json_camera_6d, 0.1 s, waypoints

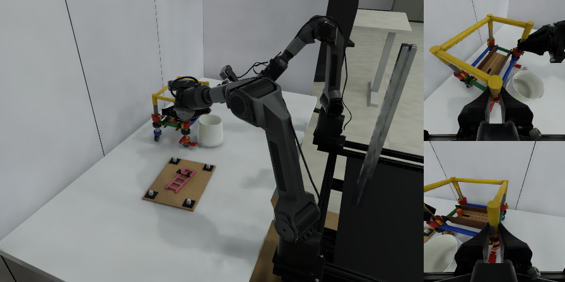R -18 -168 1205, -93 19 30, 16 -54 83, 14. L -89 -84 1073, -8 12 99, 99 -5 9, 15. Camera 643, 0 -84 -55
{"right": {"position": [-0.018, -0.168, 1.205], "rotation": [-0.322, -0.821, -0.472, 0.159, -0.538, 0.828], "gripper": 0.014}, "left": {"position": [-0.089, -0.084, 1.073], "rotation": [-0.059, -0.992, 0.115, 0.995, -0.048, 0.091], "gripper": 0.015}}

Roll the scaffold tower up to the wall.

{"right": {"position": [-0.029, -0.168, 1.211], "rotation": [-0.337, -0.818, -0.465, 0.161, -0.537, 0.828], "gripper": 0.000}, "left": {"position": [-0.100, -0.085, 1.078], "rotation": [-0.067, -0.990, 0.120, 0.994, -0.057, 0.088], "gripper": 0.000}}
